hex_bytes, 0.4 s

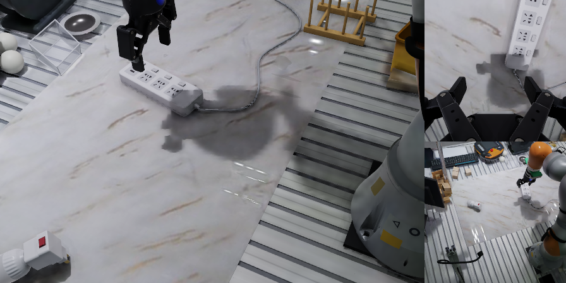R -140 564 729, -2 100 0, 48 1 87, 88. Camera 743, -3 74 67, 100 4 0

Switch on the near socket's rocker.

834BCBBDB7DC8149BA000
